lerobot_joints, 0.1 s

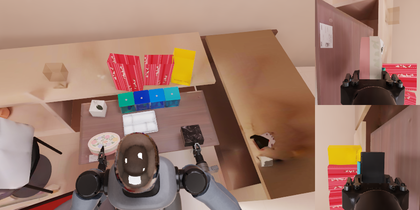R joints -126 44 33 119 129 15 -26, 298 -325 149, 96 10 -28, -28 -4 -96, 55. L joints 134 -71 -31 -135 -108 -18 8, 245 274 169, 91 9 -41, 41 4 91, 53. Camera -105 -47 1399, 48 -3 -88, -4 -100 1
{"right_j1.pos": -126.4, "right_j2.pos": 44.0, "right_j3.pos": 33.4, "right_j4.pos": 119.0, "right_j5.pos": 128.6, "right_j6.pos": 14.5, "right_j7.pos": -26.4, "right_grip.pos": 53, "left_j1.pos": 133.9, "left_j2.pos": -70.6, "left_j3.pos": -31.2, "left_j4.pos": -135.1, "left_j5.pos": -108.4, "left_j6.pos": -18.1, "left_j7.pos": 8.4, "left_grip.pos": 51}

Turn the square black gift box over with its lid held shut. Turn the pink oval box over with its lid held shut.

{"right_j1.pos": -125.9, "right_j2.pos": 44.1, "right_j3.pos": 33.1, "right_j4.pos": 118.8, "right_j5.pos": 128.5, "right_j6.pos": 14.5, "right_j7.pos": -26.4, "right_grip.pos": 13, "left_j1.pos": 133.7, "left_j2.pos": -70.6, "left_j3.pos": -31.1, "left_j4.pos": -134.8, "left_j5.pos": -108.4, "left_j6.pos": -18.1, "left_j7.pos": 8.7, "left_grip.pos": 12}
